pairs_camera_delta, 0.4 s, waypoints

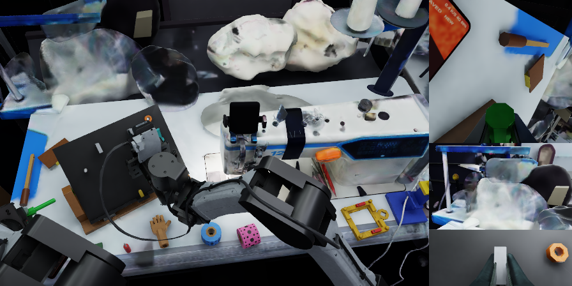R -192 -18 825, -55 -68 48, 83 -45 32, 8. L -427 164 786, -17 -17 97, -39 -89 -23, 17. Camera 820, 0 -58 -81

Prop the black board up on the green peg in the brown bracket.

R: position x=+12 y=-7 z=-41 rotation rx=+3.9 ry=-4.0 rz=+3.0 grip=-4 | L: position x=+0 y=+0 z=+0 rotation rx=-0.1 ry=-0.1 rz=+0.0 grip=-17
